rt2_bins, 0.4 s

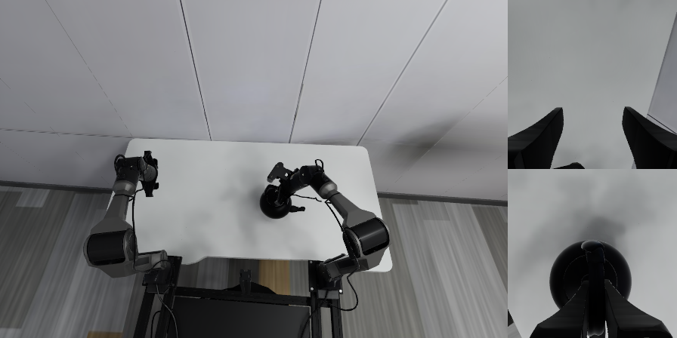R 278 -124 171, 16 36 -92, 87 -49 -4, 12. L 304 352 207, 36 6 -93, 92 12 36, 61. Camera -158 -24 1092, 50 0 -87, 3 -100 2

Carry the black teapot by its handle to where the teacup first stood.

0 129 98 123 129 128 128 255 128 128 128 128 128 128 101
